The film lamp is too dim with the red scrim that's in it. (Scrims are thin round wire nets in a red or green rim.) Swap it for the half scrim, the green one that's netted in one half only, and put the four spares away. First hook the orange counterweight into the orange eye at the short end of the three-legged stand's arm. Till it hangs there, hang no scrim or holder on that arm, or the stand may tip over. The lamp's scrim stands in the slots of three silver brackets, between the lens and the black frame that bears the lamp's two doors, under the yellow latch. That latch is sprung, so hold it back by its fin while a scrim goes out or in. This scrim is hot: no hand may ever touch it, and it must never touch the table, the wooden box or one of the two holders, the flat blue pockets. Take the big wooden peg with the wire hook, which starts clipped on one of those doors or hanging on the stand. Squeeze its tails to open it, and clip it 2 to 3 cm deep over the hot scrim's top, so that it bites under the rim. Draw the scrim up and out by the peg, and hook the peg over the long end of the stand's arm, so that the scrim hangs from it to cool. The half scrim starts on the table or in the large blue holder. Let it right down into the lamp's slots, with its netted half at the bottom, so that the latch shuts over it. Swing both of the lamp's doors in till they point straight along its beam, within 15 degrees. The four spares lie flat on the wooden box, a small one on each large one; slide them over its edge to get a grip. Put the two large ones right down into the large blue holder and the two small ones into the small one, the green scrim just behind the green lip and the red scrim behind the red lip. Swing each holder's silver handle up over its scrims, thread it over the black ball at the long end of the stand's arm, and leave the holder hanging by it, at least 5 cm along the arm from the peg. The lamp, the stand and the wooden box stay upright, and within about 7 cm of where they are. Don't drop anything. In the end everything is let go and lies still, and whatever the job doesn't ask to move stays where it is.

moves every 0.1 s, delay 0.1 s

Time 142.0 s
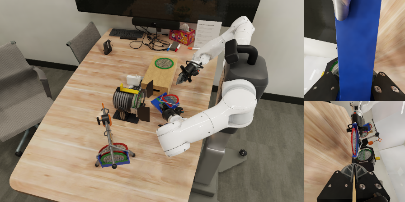C545 R533721513433540438447415502000e631640545 L505730468460527588534593486020e511658359

R475491563512507489500e493496503
R473492563512507489500e486500505
R472496560511507489500
R471497561511508490500
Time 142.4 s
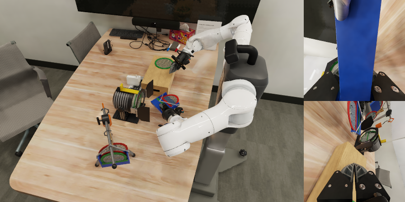C545 R523719540436562454433426494000e628640546 L505730468460527588534593486020e511658359

R469496561512508490500
R468497560511508490500
R468500558511508491500
R469504558511509490500
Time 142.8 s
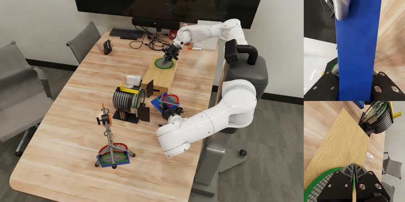C545 R511720565444578472420440491000e615647549 L505730468460527588534593486020e511658359

R473508552510509490500
R476510547510509491500
R482513539509508491500
R486514530507507493500e462514491
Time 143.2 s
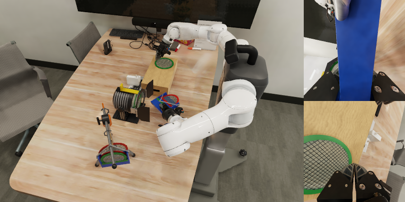C545 R500724585455589491411454492000e597653549 L505730468460527588534593486020e511658359

R494509517504504496500e480510494
R500503505
R501500502
hold
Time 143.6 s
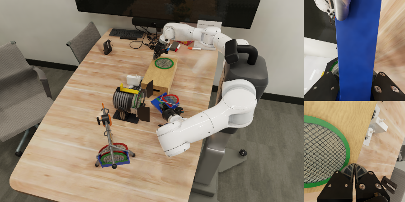C545 R498727591459591498409459495000e588656547 L505730468460527588534593486020e511658359

hold
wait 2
R499504499
R497509499
R498510499
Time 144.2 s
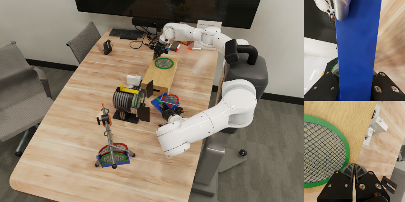C545 R497728591459591498409459495000e588657547 L505730468460527588534593486020e511658359

R501508500
R502506500
R503507499
R506506498
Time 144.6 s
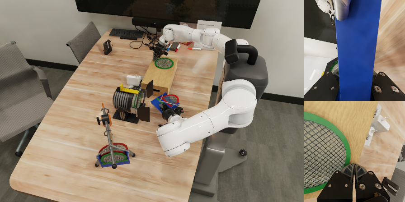C545 R497730591459591498409459495000e588658547 L505730468460527588534593486020e511658359

R510504498
R517503496
R521503495
R523504494
